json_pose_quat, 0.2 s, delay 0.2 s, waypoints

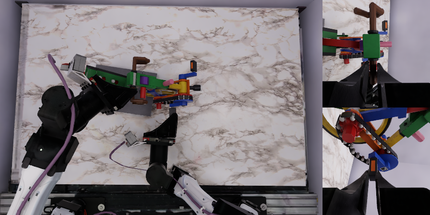R 329 -42 152, 100 -7 -3, 4 14 99, 13. L 396 79 272, 66 -63 -41, 1 -54 84, 10. Camera 301 0 853, 8 -1 -100, 0 -100 1
{"right": {"position": [0.329, -0.042, 0.152], "rotation": [0.541, 0.487, 0.526, 0.439], "gripper": 0.013}, "left": {"position": [0.396, 0.079, 0.272], "rotation": [0.449, 0.821, 0.175, 0.306], "gripper": 0.010}}

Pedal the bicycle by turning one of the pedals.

{"right": {"position": [0.329, -0.048, 0.152], "rotation": [0.548, 0.493, 0.521, 0.430], "gripper": 0.036}, "left": {"position": [0.396, 0.078, 0.272], "rotation": [0.449, 0.822, 0.174, 0.304], "gripper": 0.000}}
